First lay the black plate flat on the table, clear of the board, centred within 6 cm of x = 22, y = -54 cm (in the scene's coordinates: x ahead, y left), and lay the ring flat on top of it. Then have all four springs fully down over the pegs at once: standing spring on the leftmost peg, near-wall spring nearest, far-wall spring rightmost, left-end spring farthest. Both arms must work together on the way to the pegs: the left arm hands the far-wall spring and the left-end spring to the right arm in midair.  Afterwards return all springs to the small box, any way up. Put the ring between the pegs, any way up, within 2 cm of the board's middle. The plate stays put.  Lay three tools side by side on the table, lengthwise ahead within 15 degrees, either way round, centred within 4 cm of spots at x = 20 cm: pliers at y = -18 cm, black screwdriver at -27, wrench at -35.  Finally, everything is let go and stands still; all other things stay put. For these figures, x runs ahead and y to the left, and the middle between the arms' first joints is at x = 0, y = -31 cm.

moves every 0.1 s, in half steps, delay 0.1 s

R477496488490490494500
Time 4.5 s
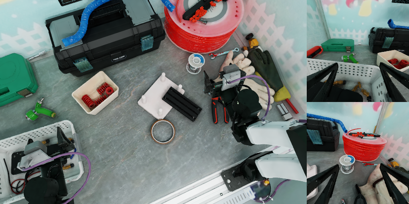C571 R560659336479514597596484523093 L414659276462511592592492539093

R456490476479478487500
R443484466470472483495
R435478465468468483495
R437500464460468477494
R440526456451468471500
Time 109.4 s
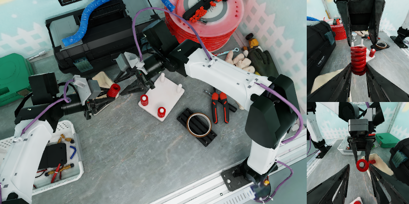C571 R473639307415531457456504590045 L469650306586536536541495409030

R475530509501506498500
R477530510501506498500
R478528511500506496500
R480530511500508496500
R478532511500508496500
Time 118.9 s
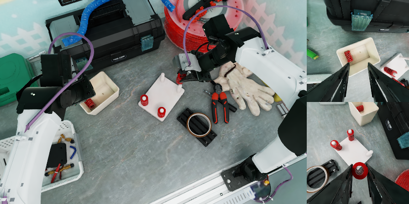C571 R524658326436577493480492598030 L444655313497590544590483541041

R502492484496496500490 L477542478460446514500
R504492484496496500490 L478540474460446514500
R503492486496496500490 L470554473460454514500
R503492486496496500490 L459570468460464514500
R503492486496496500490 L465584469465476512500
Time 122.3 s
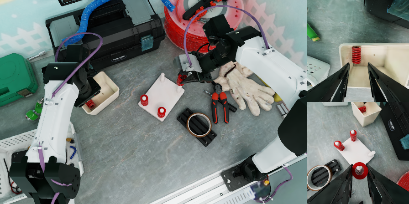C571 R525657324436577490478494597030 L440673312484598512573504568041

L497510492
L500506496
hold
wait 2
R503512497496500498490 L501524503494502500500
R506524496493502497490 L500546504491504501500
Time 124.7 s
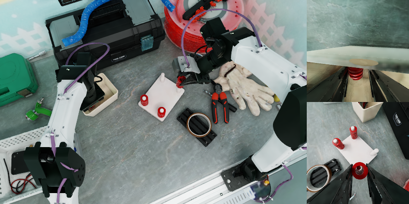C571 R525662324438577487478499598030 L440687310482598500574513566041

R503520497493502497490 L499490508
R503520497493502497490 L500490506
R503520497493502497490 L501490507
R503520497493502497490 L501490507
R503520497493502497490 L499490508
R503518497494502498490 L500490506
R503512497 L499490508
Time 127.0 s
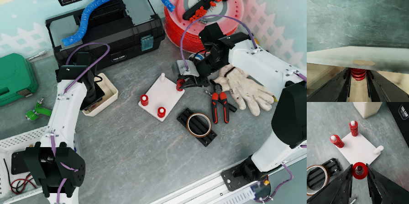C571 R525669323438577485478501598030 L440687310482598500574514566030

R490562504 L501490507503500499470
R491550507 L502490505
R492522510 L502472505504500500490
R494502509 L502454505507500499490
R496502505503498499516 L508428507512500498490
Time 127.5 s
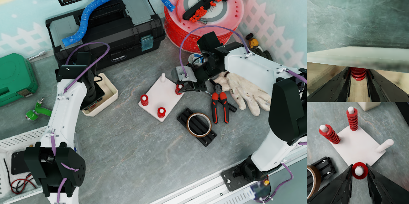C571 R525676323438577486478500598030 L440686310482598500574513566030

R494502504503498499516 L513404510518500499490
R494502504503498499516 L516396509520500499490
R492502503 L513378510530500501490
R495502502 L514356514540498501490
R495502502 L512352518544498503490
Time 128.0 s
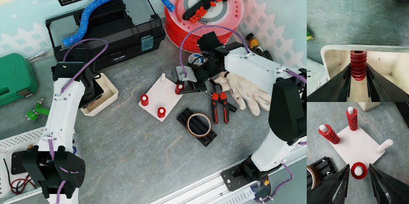C571 R525676323438577486478500598045 L441677311482598505575510566030

R495474502 L522364515548508498490
R493444501 L533388515550516494490
R489414500 L529424509542524491490
R486390498 L525436519541530489490
R486386492 L518442529542530487490
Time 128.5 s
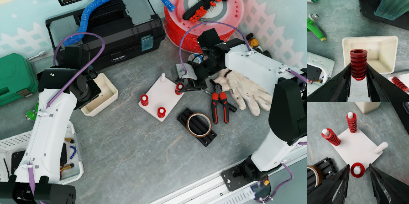C571 R524670325437577487479500598045 L444663309485596524580498560030

R464398481494492509500 L521448528540534486490
R440414471485486515500 L524446527540536486490
R429432469479484520500 L522442526540534486490
R420444468474482522500 L522440526542534487490
R419454467469482522500 L522438524544536488490
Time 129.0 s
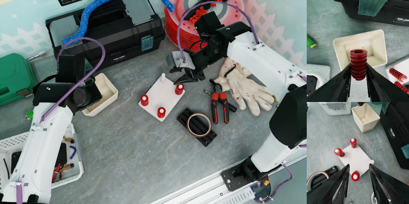C571 R515654323431570480473500596045 L447663309496593536589487544030

R421452472471484523500 L523440522544534488490
R417444470472484525500 L524440521544536488490
R417440470474484526500 L525438523544536488490
R419440471475484524500 L525438523543536490490
R419442471475484524500 L528436522544538488490
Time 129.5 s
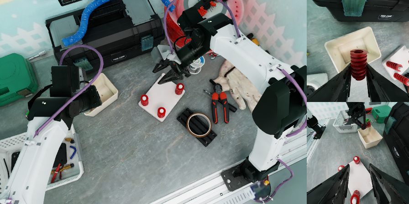C571 R500646320424555465463508593045 L450662308508589546595479525030

R417442470473482524500 L528436520544538488490
R423444473474484522500 L529436518544538488490
R419444471474482522500 L529434518544538488490
R420446468471482523500 L532434517546540488490
R427450468474484522500 L530432517544538488490
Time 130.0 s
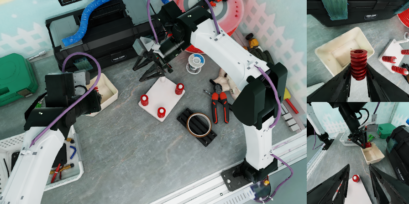C571 R485637318421539452453511587045 L453661308521582553596473504030

R435486463484490508500 L533432514547542487490
R443518460493496495500 L536430512549546485490
R458518470498498495500 L539430510552552484490
R473504481499498497500 L543428507554556483490
R489482495506500502500 L543436507552556483490
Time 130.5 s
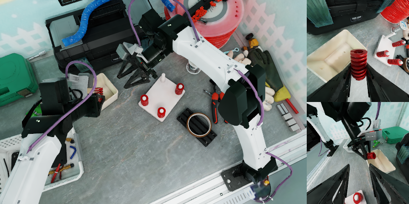C571 R475640311423532444448520583045 L457661308538574556593468480030

R496478500507500503500 L545446506551558482490
R497478503509500504500 L546442504552558483490
R497480503509500504500 L548442500552560483490
R497478501509500504500 L545440501552560483490
R497480501509500504500 L542440502552558483490
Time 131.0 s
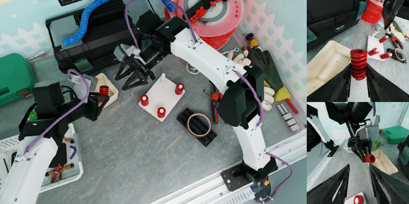C571 R475640311424532444448521583045 L462657308558559556581470449030

R497480503509500504500 L535450504543546485490
R497480503509500504500 L535454499539544484490
R497480501509500504500 L532454496535542484490
R497480501509500504500 L529456492533542483490
R497480501509500504500 L523456496528532485490
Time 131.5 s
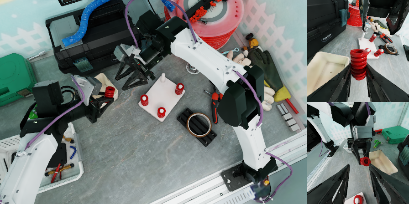C571 R475640311423532444448521583045 L467657307571550549566474430030

R497480501507500503500 L522452494526534483490
R497480501507500503500 L525450491528538479490
R497480501507500503500 L525450493529538477490
R497480501507500503500 L517458494524526484490
R497480501507500503500 L513464495520514493490
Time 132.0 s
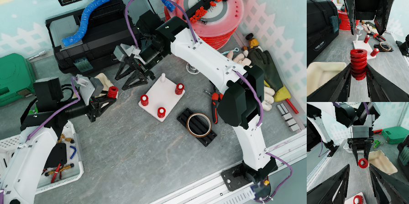C571 R475639311423532444448520583045 L469656306580543542555477419030

R499482502507500503500 L510462497517510494490
R500488500 L509460499516508493490
R501492498 L509460499516508492490
R501494498 L510460497516508492490
R501494498 L509462499516508492490
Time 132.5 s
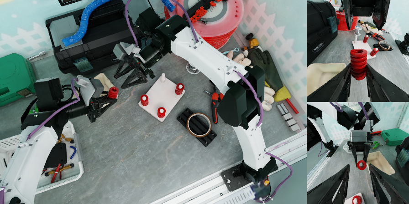C571 R474638312423532445448518584045 L469656306580543542554479419030

R501494498 L510462497516508493490
R501494498 L510462497516508493490
R501494498 L510462497514508493490
R501494498 L510462497514508493490
R501496498 L510462497514508493490
R501496498 L510462497515508491490
R502494496 L510462497514508493490
R502494496 L510462497514508493490
R491508490498498504500 L504480500508504497490
R480522481493496506500 L500500500500500500490
R472542478491494507500
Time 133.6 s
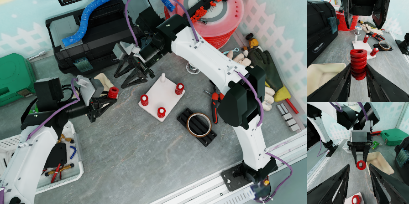C571 R474638312422532446448516584045 L469656306579544542555479419030

R469554475485492505500 L502494501
R472548478487492505500 L504490500504504495490
R475546481485494505500 L506486500505504493490
R479554483484494502500 L508484501507504494490
R483556484483496500500 L508482501507504494490
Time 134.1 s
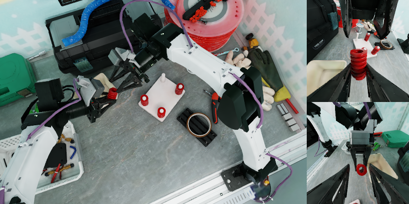C571 R470642310423530444446516583045 L468658306578547542556478420030

R485542483487494501500 L508482501507506494490
R487536479487496501500 L508482501507506494490
R490536483489496500500 L508482501507506492490
R491542485491498496500 L508480501507506492490
R490536487495500496500 L508478501509506493490
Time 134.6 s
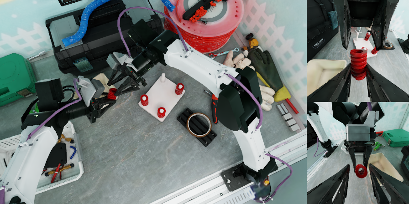C571 R468645308423529443446516582045 L468658306577547542557478421030

R493530491494498498500 L508478501509506493490
R499528493493498497500 L508478501509506493490
R500520494492498499500 L508478501509506493490
R500520494494498500500 L508478501509506493490
R500520494494498500500 L508480501509506493490
R500522494493498497500 L508480501507506492490
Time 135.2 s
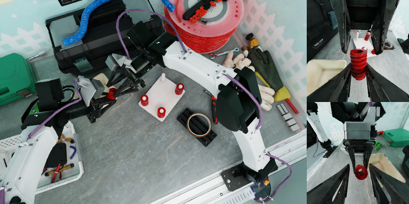C571 R467646308423529443446516582045 L468658306578547542557478420030

R500522494493498497500 L508482501507504494490
R500522494493498497500 L506484500507504494490
R500522494493498497500 L506484500506504496490
R500522494493498497500 L507486499504504495490
R500522494493498497500 L507486499504504495490
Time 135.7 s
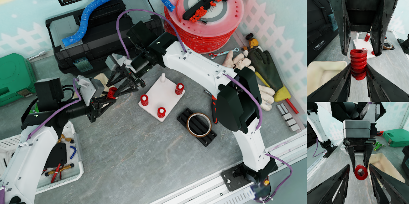C571 R467646308423529443446516582045 L468657307578546543556479420030

R500520494493498497500 L507486499504504495490
R500520494493498497500 L507486499504504495490
R500520494493498497500 L507486499504504495490
R500520494493498497500 L507486499504504495490
R500520494493498497500 L505486498504504495490
R500520494493498497500 L504488500
R500520494494498498500 L503492499
R502518496 L502492501
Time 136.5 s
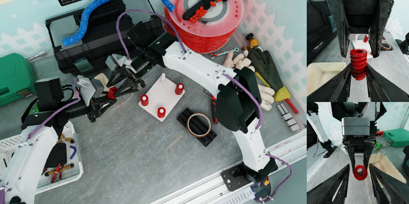C571 R467647307423528442445518582045 L469656306579544542555479419030

R501510498 L500494500
L500494500
L500494500
L500494500
L500494500
L500496500
L500496500
L500496500
L500496500
L500496500
L500496500
R499500502502500501460 L500496500
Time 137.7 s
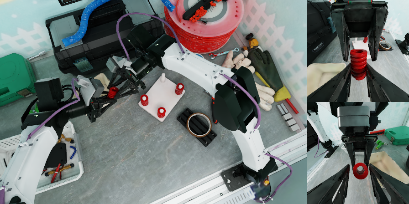C571 R467648307424528442445520581045 L469656306580544542554479419030

R499500502502500501460
R500500500500500500470
R500500500500500500470
R500498500500500500470
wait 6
L499498502500498500514
L499498502500498500512
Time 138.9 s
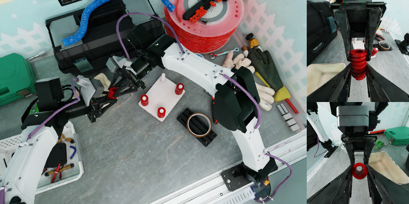C571 R467648307424528442445519581030 L469656306580543541554479418030

L499498502500498500512
hold
R497496501 L500502496
R497494501 L500504494
R497494501 L500504494
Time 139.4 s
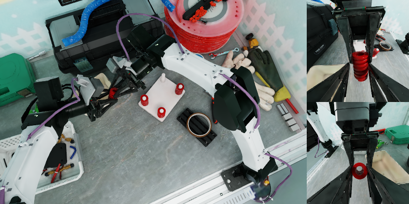C571 R468649307424528442445521581030 L469655307580542543554481418041

R497494501 L500504494
R497494501 L480488479
R497494501 L459474462495498502500
R497494501 L450464454
R520488519504502500490 L459478453494494510500
R542480539508504497490 L483502456487490516500
R561474553511504494490 L501524460482486523500
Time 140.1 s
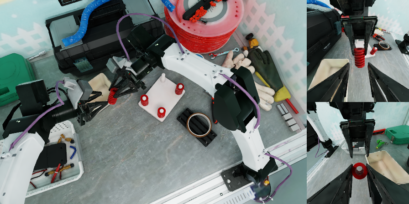C571 R468648307424528441445520581030 L462648302577544546558483420041

R580482563519508484490 L500540457479480530500
R598500562527510476490 L500544457476476533500
R590514543525508471490 L495542464477476530500
R589520536528506468490 L490538466479474530505
R589510536534506469490 L486540464479472530505
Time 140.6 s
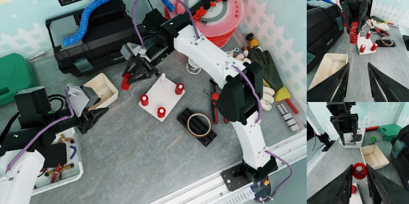C571 R481646319424541450450513586030 L463647296564556552567491426042

R579506534531506472490 L486544466478474528500
R588504538532506470490 L486540464477474530500
R597500537534506471490 L485538463479474530500
R591492531530506473490 L485542463480474528500
R596486535535506473490 L488538476484482519500
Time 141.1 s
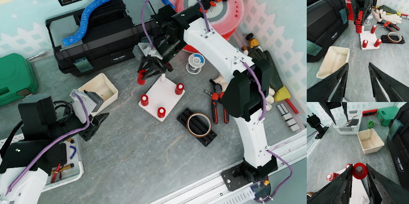C571 R493652326430559460455507589030 L463647291549567556576500435045

R600488534535506471490 L489534491487488512500
R589494530531504472490 L489534500489492506500
R580508532531506476490 L492534499490494504500
R567518532531506482490 L492534499490496504500
R552518526529504488490 L492534499490496504500
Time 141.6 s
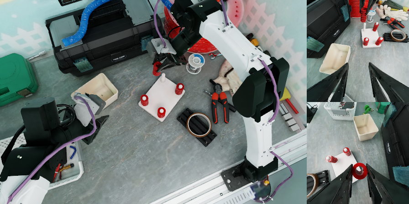C571 R505654332437572471458499591030 L463646291545568557578501437045

R535514525523502492490 L492534499490496504500
R522508524517502494490 L494534498490496504500
R519510516509502493490 L494534498490496504500
R520514510506502491490 L494532498490496504500
R518508503502502494490 L494532498490496504500
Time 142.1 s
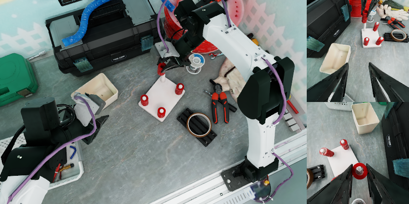C571 R507657335439575476457494590030 L462646291545569557578502437045

R515502500 L494532498490496504500
R514496497499502497490 L494532498488496502500
R510490496 L496532498488496502500
R511488494 L497532497488498502500
R510488496 L497532497488498502500
R510488496 L496532498490498503500
R510488496 L496532498490498503500
R510488496 L496532498490498503500
R510488496 L496532498490498503500
R510488496 L496532498490498503500
R510488496 L496530498490498503500
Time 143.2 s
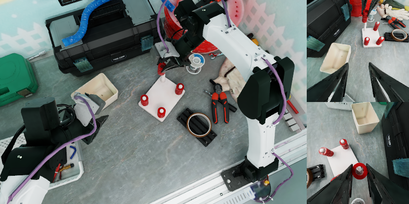C571 R507657335439575476457494590030 L462647291544569557578502438045

R510488497 L497526497490498503500
R510488497 L498516495493498501500
R509488499 L500510494
R506488500 L500508496
R506488500 L500506496
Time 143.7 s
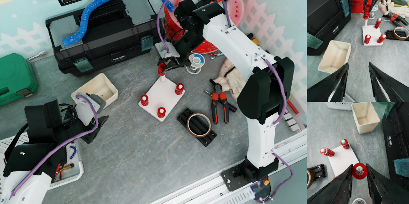C571 R508657334439575476457495590030 L462650291543571555579501438045

R506488500 L502506496
R506488500 L502506496
R508488501 L500506496
R506488500 L502506496
R506488500 L502506496
R506488500 L502506496
R506488500 L502506496
R506488500 L502506496
R510494502500502500490 L502506496
R512500503 L502506496
R516508504496504498490 L501504498
R516514502494504498490 L501504498
R511516500
R505514498
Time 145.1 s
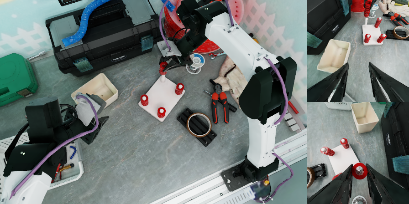C571 R509657335439575477459495591030 L462650290543572555579500439045

R502512496
R502512496
R502512496
R502512496
R502512496
R502512496
R502512496
R502512496
R502510496
R501508498
R501508498
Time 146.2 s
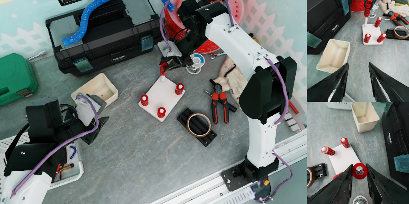C571 R510658335439576476459496591030 L462650290543572555579500439045

R501508498
R501508498
R501508498
R501508498
R500506500
R499504502
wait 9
R499512502498500499490
R500522500494500498490
R500524500
R500530500493500497490
R500532500493500497490
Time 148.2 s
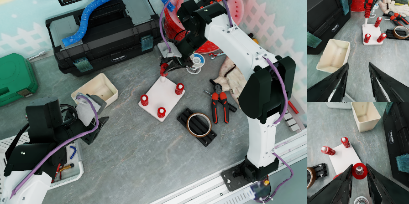C571 R510659334440576475459498591030 L462650290543572555579500439045

R500528500494500498490
R500526500494500498490
R500528500494500498490
R500528500493500497490
R500522500494500498490
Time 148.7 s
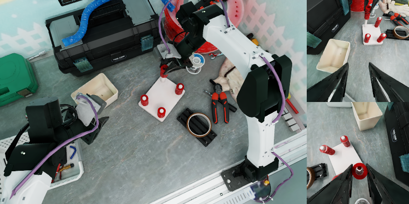C571 R510662334440576473459500591030 L462650290543572555579500439045

R500512500498500499490
R500504500
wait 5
R495526502504496500490
R490548504507494499490
R490550504509494499490
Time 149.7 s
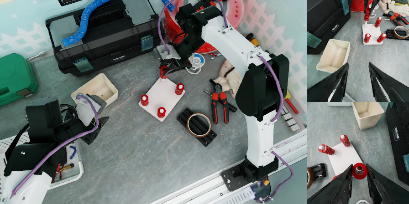C571 R510665334441576472459501591030 L462650290543572555579500439045

R490554504507494499490
R491554505507496499490
R494554504505496498490
R495554502505496498490
R494542504505496498490
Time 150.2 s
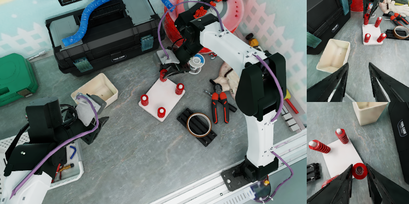C571 R510671335440576473459500591030 L462650290543572555579500439045

R495538502505496498490
R495536502505496498490
R495536502503496497490
R493524501503496499490
R494510500
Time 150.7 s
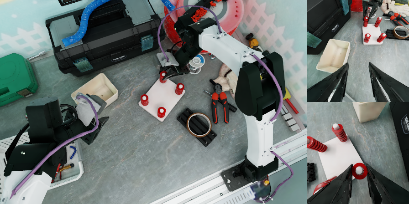C571 R510675335440576473459500591030 L462650290543572555579500439045

R494506500502496501516
R494506500502496501516
R493506501504496502516
R491504501
R491504501
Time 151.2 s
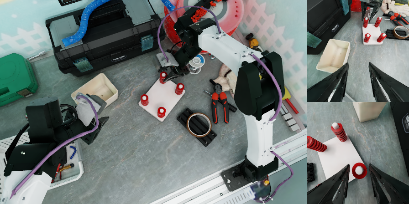C571 R510675335440576473459500591045 L462650290543572555579500439045

R492506499
R492506499
R490506498
R490506498
R492506499
R492506499
R492506499
R490504498
R492506499
R492504499
R492506499
R490504498
R492504499
R492506499
R492506499
R490506498
R490506498
R493488497 L521502522502500501500
R493470497504496500500 L540502544504498500500
R493452497505494498500 L557504566506498500500
R493448497505494498500 L544490568510494502500
R503430497505498498500 L539474579516492502500
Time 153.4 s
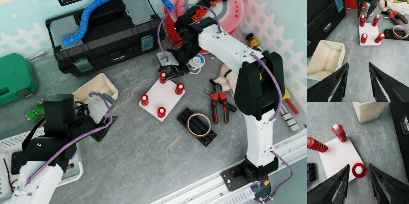C571 R509671336440576474459499591045 L470656294545574550577496436045

R516420492503502497500 L540466583519490501500
R525404491503504499500 L550468589519490501500
R545408486506514502500 L561476590517492500500
R566422482509524506500 L561478588515492500500
R582444473506530507500 L559476589515492500500
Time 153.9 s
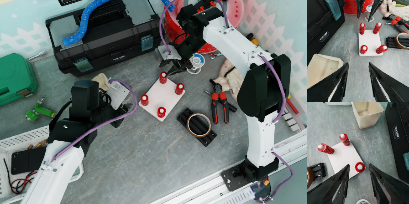C571 R514661333439576475463501593045 L482657305544573553578499437045

R585462476506532507500 L558474591516492498500
R577472486507532509500 L559474589516492498500
R574478487508532507500 L560474587516492498500
R575478485508532507500 L560478581513492499500
R576472483508532507500 L560484576509492499500
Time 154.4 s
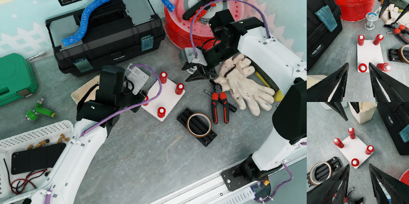C571 R532657327435575488485502599045 L495659318544571555578500437045

R576472483508532507500 L559488572506492500500
R576476477504530506500 L557490571506492500500
R574480472500530504500 L555492568506494500500
R575482466498528506500 L555492566506494500500
R553488472498520506500 L535486551506494500500
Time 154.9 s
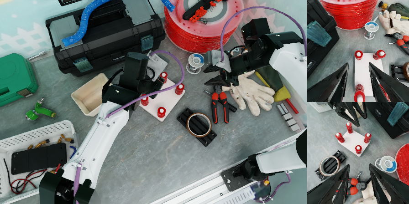C571 R549653322432574504506500600045 L508661330544570556578501438045

R550488473498518504500 L522498537506494500500
R545490473498516504500 L507506525506494500500
R549492470498516504500 L503510525509494499500
R545490473500514504500 L506510528512494498500
R536490476501510503500 L508508527512494498500
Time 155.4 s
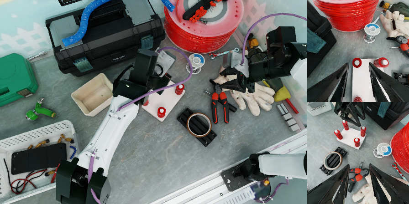C571 R560651319433573514521501598045 L512665334544570557579501438045

R519496480 L506504522509496499500
R509500489502498501500 L503510519506496500500
R502502496503496499500 L500512515504496502500
R500504500 L498508516504496500500
L498496514506498500500
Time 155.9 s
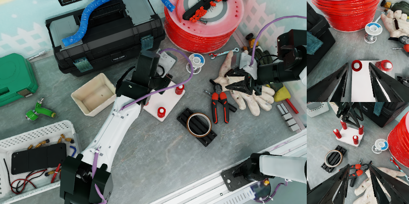C571 R563650319433572517524500597045 L513668334544570557579501439045

L499482513507498499500
L500474511508500497500
L500470511508502497500
L500470511508502497500
L500470511508502497500
